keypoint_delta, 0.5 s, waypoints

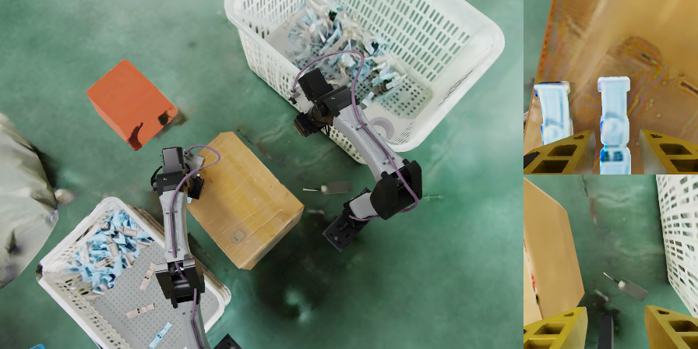R 137 1053 435, -15 97 19, 80 0 60, 38. L -221 1205 284, 7 97 21, 96 -1 -28, 29. Camera 1506, 0 97 26, 100 0 0

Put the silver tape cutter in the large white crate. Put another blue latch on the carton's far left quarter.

R449530419504503446470502505 L442455358513500489493499506
